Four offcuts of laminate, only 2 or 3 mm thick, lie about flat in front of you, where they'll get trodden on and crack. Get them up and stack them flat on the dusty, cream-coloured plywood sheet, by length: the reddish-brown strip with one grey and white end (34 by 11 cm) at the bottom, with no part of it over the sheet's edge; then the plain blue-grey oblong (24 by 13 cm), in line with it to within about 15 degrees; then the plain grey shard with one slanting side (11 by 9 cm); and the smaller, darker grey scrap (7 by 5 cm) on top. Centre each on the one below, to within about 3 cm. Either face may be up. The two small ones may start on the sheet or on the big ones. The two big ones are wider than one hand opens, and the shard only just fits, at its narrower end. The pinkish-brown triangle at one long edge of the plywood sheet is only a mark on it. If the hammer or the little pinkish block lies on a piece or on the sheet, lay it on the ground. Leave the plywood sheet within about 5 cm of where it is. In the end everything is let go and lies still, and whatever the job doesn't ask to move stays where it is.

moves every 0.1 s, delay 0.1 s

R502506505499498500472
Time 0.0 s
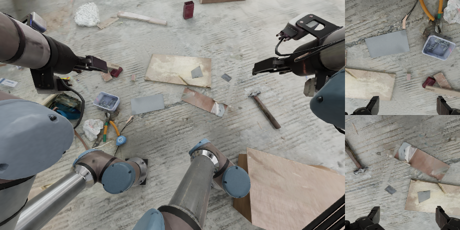C570 R581587318501588548400501500088 L431586320500588548400499502088

R503513510498497499472
R508530525496493498472
R512546537494489497490
R517562550491486497479
R519573558490483496494
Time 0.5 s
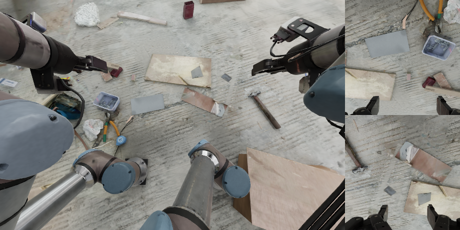C570 R583594324500590544400503494060 L431586320500588548400499502088

R521580564489482496500
R521584567488481495500
R522585568488480495500
R522586568488480495500
R523585569488480495500
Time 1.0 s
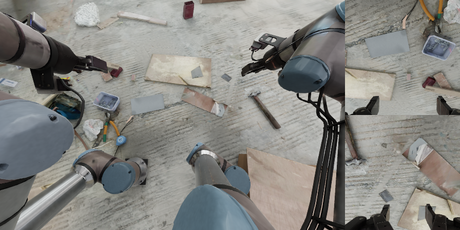C570 R590619344496594533404505474060 L431586320500588548400499502088

R523585569488480495500
R523586569488480495500
R523586569488480495500
R523586569488480495500
R523586570488480496500
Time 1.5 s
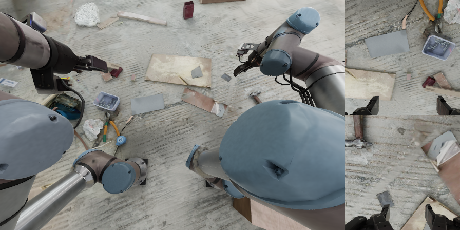C570 R596644364496598519411505454060 L431586320500588548400499502088

R522586567488479496500
R522587565488479495500
R518582554488480495500
R515577544489480495500
R510562531491484496500
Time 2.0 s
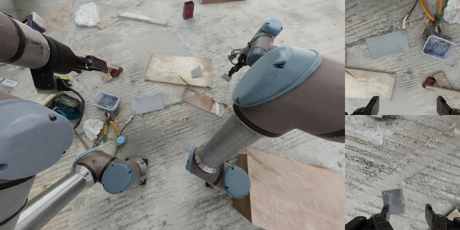C570 R603669383498600506423502436060 L431586320500588548400499502088

R507548521493487497500
R504531513495492498500
R502518508497495499500
R501510504498497500500
R501505502
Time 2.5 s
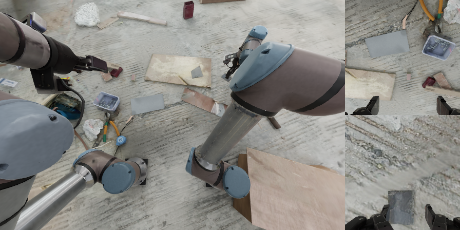C570 R604681388500600500430500428060 L431586320500588548400499502088

R500503501
hold
hold
hold
hold
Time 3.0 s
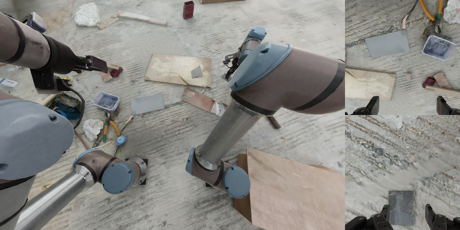C570 R604681388500600499431499428060 L431586320500588548400499502088

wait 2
R501505502
R501511505
R502520508
R503526511
R503524510
R502521507
R501516505
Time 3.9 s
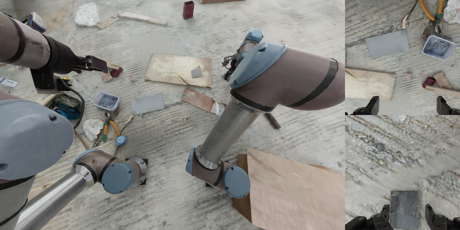C570 R605688391500600499431499427060 L431586320500588548400499502088

R501512503
R501508502
R501504501
R500502501
hold
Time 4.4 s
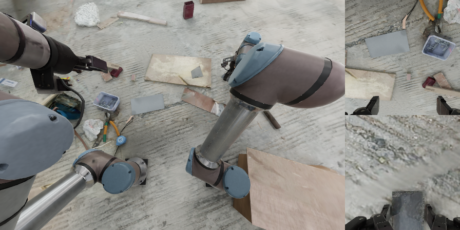C570 R605690391500600500431499427060 L431586320500588548400499502088

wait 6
R500500499
R500498499
R500498499
R500497499
R500497499500500500495
R500497499500500500495
R500497499500500500489
R500497500501500500489
R500497500501500500491
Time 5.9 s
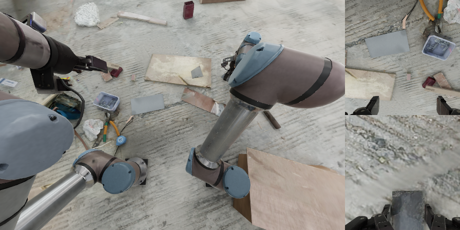C570 R605690391500600499431499428055 L431586320500588548400499502088

R500498500500500500494
R501492500
R501486500
R501482500
R501479501
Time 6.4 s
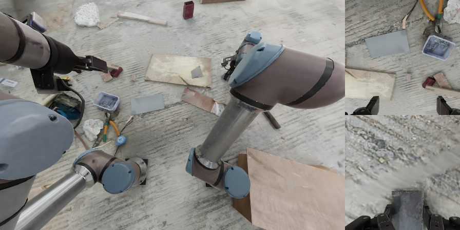C570 R605688391499600500431499428052 L431586320500588548400499502088

R501483501
R501489501
R501493501
R501497501
hold
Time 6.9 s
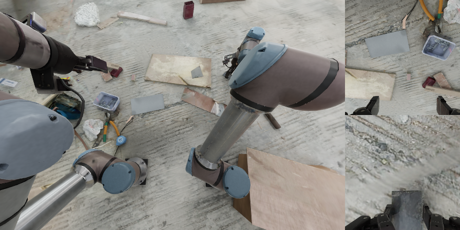C570 R605684391499600500431499428052 L431586320500588548400499502088

hold
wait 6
R493499500500501500500
R486497501500502500500
R466491503500505500500
R448485506500507500500
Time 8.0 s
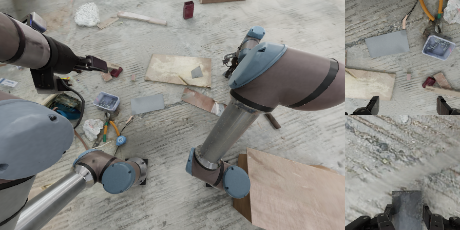C570 R603683392500600500430499428052 L431586320500588548400499502088

R429482508500511500500
R415483510500515500500
R405487511500519500500
R400491512500522500500
R399495512501521500500
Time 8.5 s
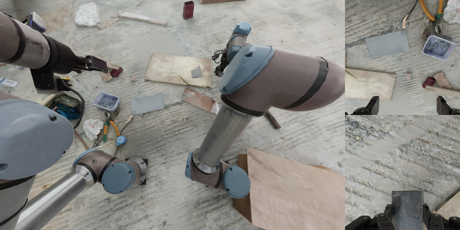C570 R580679394500600499421499439052 L431586320500588548400499502088

R400498513501519500500
R411501511501515500500
R420503510500511500500
R439504507500507500500
R453503505500505500500
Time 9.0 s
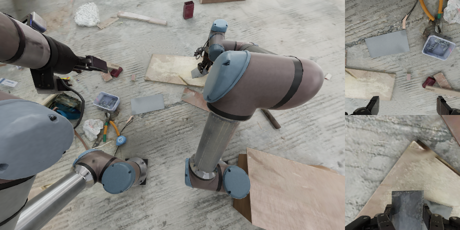C570 R554679398500600500411500453052 L431586320500588548400499502088

R470503503
R482502502
R490501501
R495501500
R497501500
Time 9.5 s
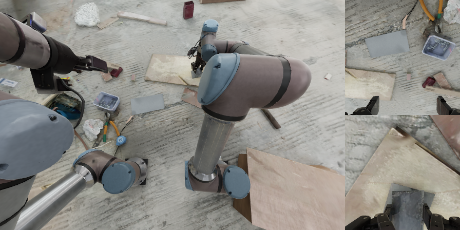C570 R547679399500600500410500456052 L431586320500588548400499502088

R498501500
hold
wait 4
R500504502
R500508505
R500513508
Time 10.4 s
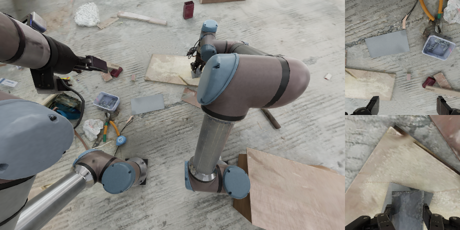C570 R546680399500600500410500456052 L431586320500588548400499502088

R500516511
R500515510
R500513507
R500511505
R500509503
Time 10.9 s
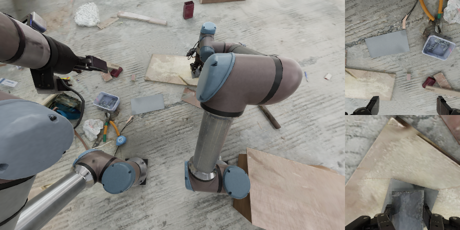C570 R546684401500600500410500456052 L431586320500588548400499502088

R500506501500499500514
R500504501500499500514
R500502500500499500514
R500501500500499500514
R500500500500500500510
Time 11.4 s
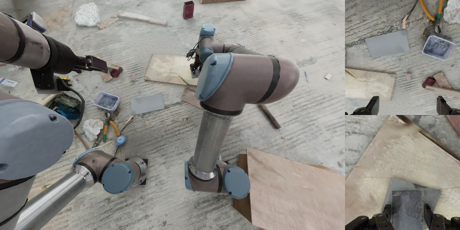C570 R546686401500600500411500455066 L431586320500588548400499502088

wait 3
R500496500
R500493500
R500488500
R500482500
R500479506499511502523
R499479511499522505523
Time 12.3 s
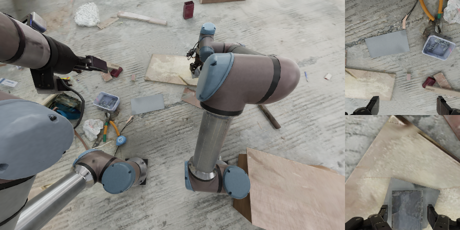C570 R546684401500600500410500456065 L431586320500588548400499502088

R499484512498526506523
R500488512498526506523
R500494509498519504515
R501497505499512503500
R501499503500507501500
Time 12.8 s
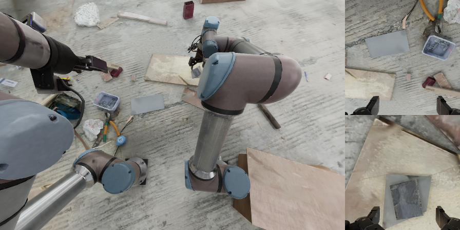C570 R545679405494600499403494478088 L431586320500588548400499502088

R501500501500504501500
hold
hold
hold
hold
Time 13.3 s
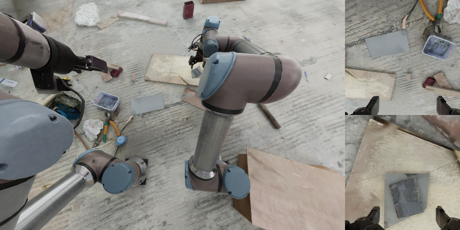C570 R545679405493600499402493481088 L431586320500588548400499502088

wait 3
R500506500
R500512500
R500521500
R500528500
R500526500
R500522500
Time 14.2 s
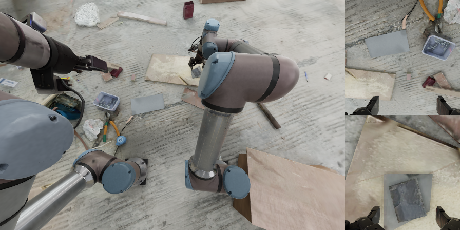C570 R546685405493600499402493481088 L431586320500588548400499502088

R500516500
R500512500
R500508500
R500505500
R500503500
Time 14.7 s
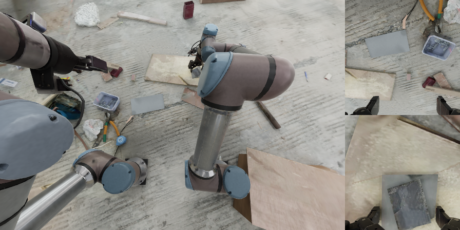C570 R546689405493600499402493481088 L431586320500588548400499502088

R500501500
R500501501
hold
R500498501
R500496500
R499497500
R499498500
R498498500
R497499500
R496499500500500498500
R496499500500500497500
R496500500501500496500
R498500500501500495500
R498500501501500495500
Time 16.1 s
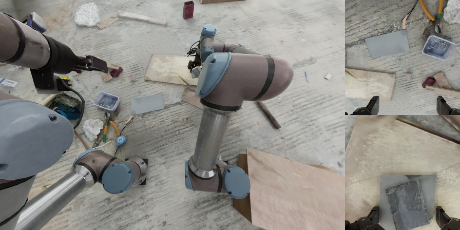C570 R545689405496600499402496481088 L431586320500588548400499502088

R499501500501500495500
R499500500501500496500
hold
R499500500500500499493
R499499500500500499493
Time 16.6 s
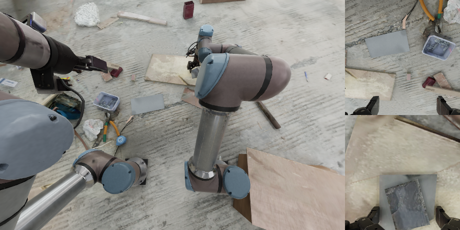C570 R545689405500600500402500481088 L431586320500588548400499502088

R499499500500500500493
hold
R499492501
R500485501
R500480500
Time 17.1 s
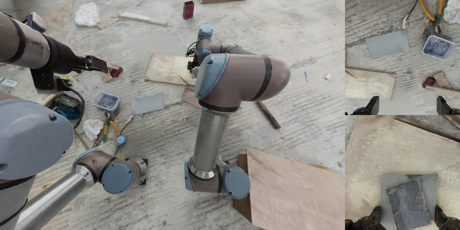C570 R544689404500600499402500481084 L431586320500588548400499502088

R500475501
R500479501
R500485501
R500490501
R500494501
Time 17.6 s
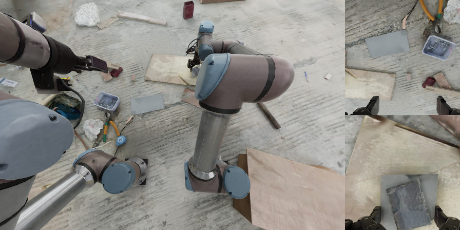C570 R544684404500600499402500481084 L431586320500588548400499502088

R500496501
R500498501
hold
hold
hold
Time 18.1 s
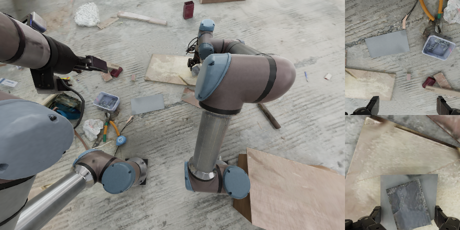C570 R544682405500600500402500481084 L431586320500588548400499502088

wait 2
R495499496
R489497492
R471492479
R455486468
R439482456
R428478448
R421479443
R417481439
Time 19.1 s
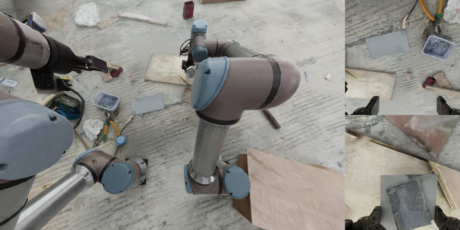C570 R528678394500600500402500481084 L431586320500588548400499502088

R415486438
R413491436
R413495436
R413498435
R413501435
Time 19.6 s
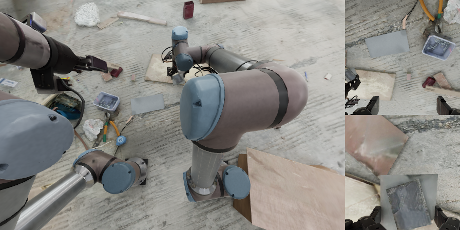C570 R503674375500600500402500481084 L431586320500588548400499502088

R413504435
R413510436
R414515436
R416520438
R418524439
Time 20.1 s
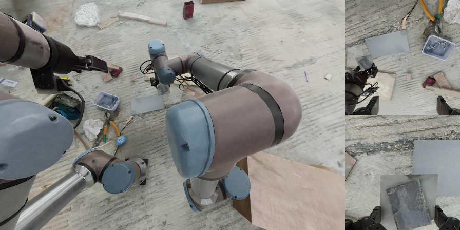C570 R477676356500600500402500481084 L431586320500588548400499502088

R427525445
R435526450
R450521461
R463517470
R476512480
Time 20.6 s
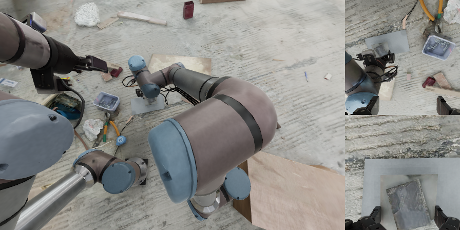C570 R457682342500600500402500481084 L431586320500588548400499502088

R486508488
R493506493
R497504496
R498503497
R499502498
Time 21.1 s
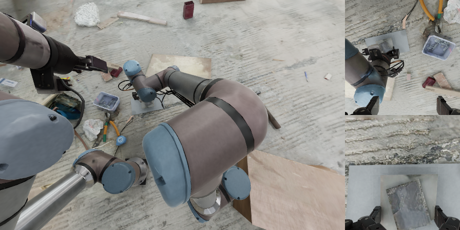C570 R454684339500600500402500481084 L431586320500588548400499502088

R499502498
R500502499
hold
hold
hold
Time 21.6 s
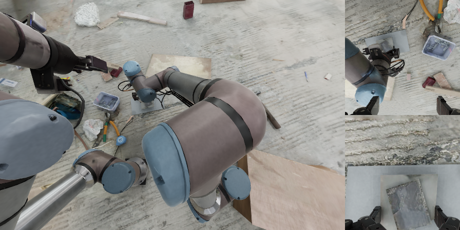C570 R454685339500600500402500481084 L431586320500588548400499502088

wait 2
R499506499
R498513499
R497516498
R497518498
R498516498
R498513499
R499509499500500500505
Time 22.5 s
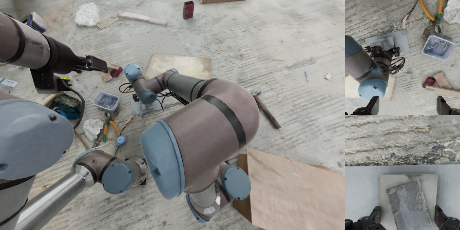C570 R453689338500600500402500481084 L431586320500588548400499502088

R499505500500500500505
R499503500500500500505
R500501500500500500505
hold
hold
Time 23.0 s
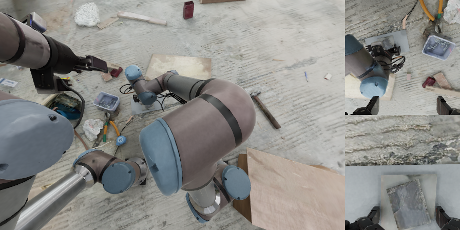C570 R453691338500600500402500481088 L431586320500588548400499502088

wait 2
R500496500
R500493500
R500489500
R500485500
R516476499501502500492 L506505502499501500492
R533469497501504500492 L512511504498501500492
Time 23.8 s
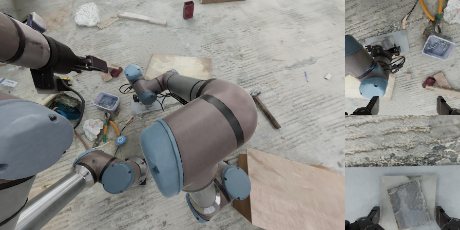C570 R453689338500600499402500481088 L431586320500588548400499502088

R557467494501507500492 L529526510496503500492
R576467492500510501490 L543540515493504501490
R588468490500512501500 L558553520491505501500
R595470489500513501500 L568562523490506501500
R599474488500514501500 L574568525489507501500
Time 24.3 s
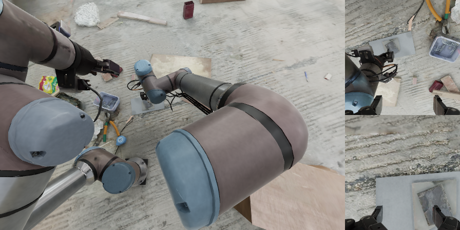C570 R473679336500600500400500490080 L442596324502590543400499506078

R601477487501515501500 L577571526488507501500
R602483487501516501500 L579572526488508501500
R603488487501517501500 L580573526488508501500
R603492487501518501500 L581573526488508501500
R604495487500519501500 L581574526488507501500
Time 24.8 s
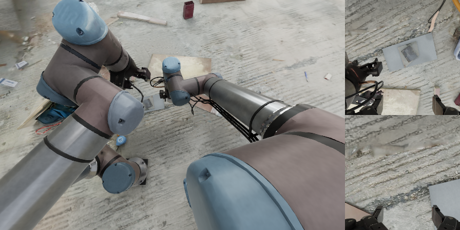C570 R504674333499600500400499507078 L465617333504595531401499514077

R604496487500519501500 L581574526488507501500
R604497487500519501500 L581574526488507501500
R604497487501519501500 L581573527488507501500
R604498487501519501500 L581573527488508501500
R604498487501519501500 L581573527488508501500
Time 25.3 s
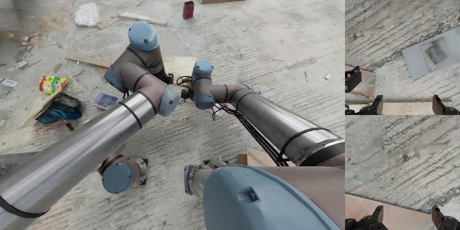C570 R535673330498600501404498526078 L490639341504598519402500521077

R604498486501519501500 L581573527488508501500
R603498487501519501500 L580573526488508501500
R601498487500518501500 L579572526488508501500
R590498488500516501500 L571565523489507501500
R580498489500514501500 L563558521490506501500
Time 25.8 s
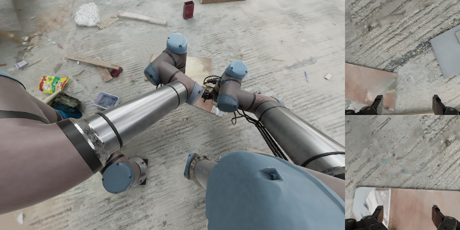C570 R566673327497600502411496545078 L513660349504600506404502529077

R562498491500511501500 L550546516492505500500
R546498493500509501500 L538535513494503500500
R530499495500506500500 L525523508496502500500
R518498497500503500500 L515514505
R510498499 L508508502
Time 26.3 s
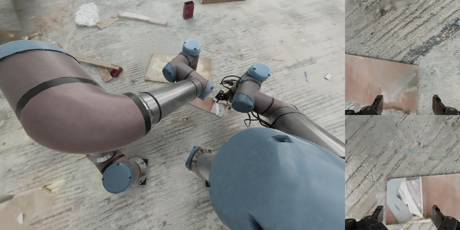C570 R581673324496600502415496553078 L525672354504600499405504532077

R505498500 L504504501
R503498500 L502502500
R502498501
R502498501
hold
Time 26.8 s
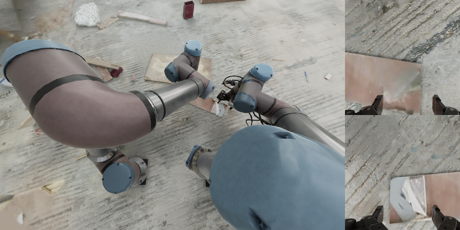C570 R583673324496600502416496553078 L527673354504600498405504532077

hold
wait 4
R499508499 L500506500
R499514500 L501512500
R499530500 L503527501
R498545500 L505541501
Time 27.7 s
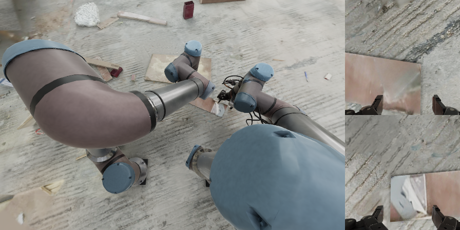C570 R583674325497600502416496553078 L527674354504600498406505532077

R498549500 L505546501
R498550500 L505547501
R498540499 L504538501
R498531499 L502529500
R499522499 L501521500
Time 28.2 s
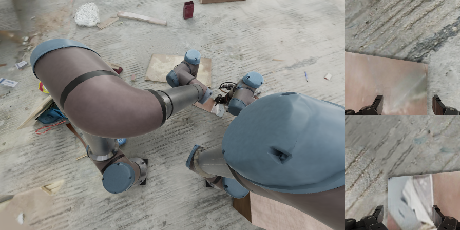C570 R583687325497600502416496553078 L528687354504600498406505533077

R499516499 L501515500
R499511499 L500510500
R499507498 L500507500
R499504498 L500505500
R499503498 L500503500
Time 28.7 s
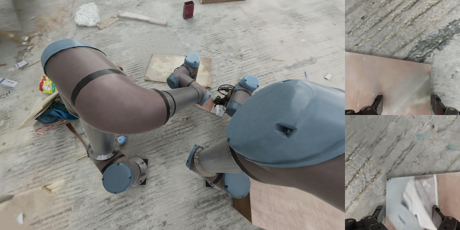C570 R583690325497600502416496553078 L528690354504600498406505533077

R499502499 L500503500
R499502499
R499502499
hold
hold
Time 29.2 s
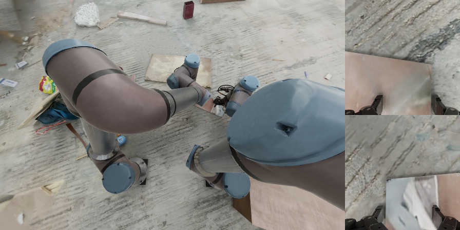C570 R583691325496600502416496553078 L528690354504600498405505532078

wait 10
R500498500 L500498500
R500496500 L500495500
R499497500 L500497500
R499499500 L500498500
R499499502 L502498499
R498499503 L504498499
R497499504 L505498499
R496499505 L506498499
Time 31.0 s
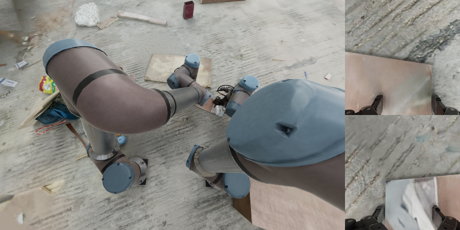C570 R582691324496600502416496553079 L529690354504600498405504532078

R497498504 L505498499
R497498504 L503498499
R499494503 L502494499
R499490502 L502490499
R499483502 L502483499
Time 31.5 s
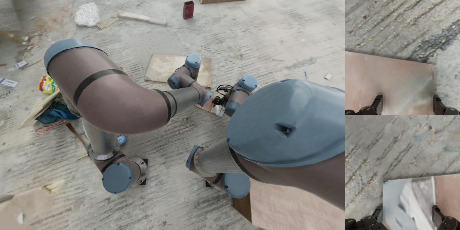C570 R581691325496600501416496554079 L529690354504600498405504532078

R499477502 L503475500
R499477502 L503475500
R499478502 L503476500
R499484502 L503482500
R499489502 L503487500
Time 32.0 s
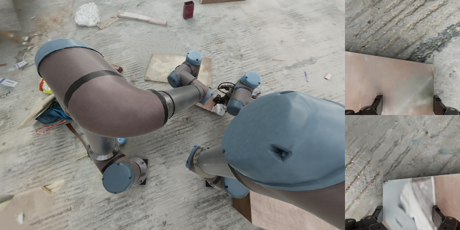C570 R581685325496600501416496554079 L529685354503600498405504532078

R499493502 L503491500
R499495502 L503494500
R499496502 L503495500
R499497502 L503495500
R499497502 L503496500
